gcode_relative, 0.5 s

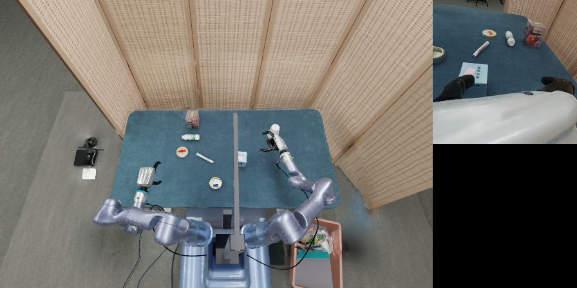R 521 -214 187, 19 91 -37, 98 -13 18, 90, tips -2 80 135, -9 154 141, -21 78 98, -34 85 78, -49 82 69. L 315 366 200, 47 -40 -79, 86 1 51, 91, tips -11 73 139, -1 151 141, 12 80 93, 28 85 80, 45 83 72. Camera -127 32 1411, 46 2 -89, 2 -100 -1

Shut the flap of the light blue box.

M2
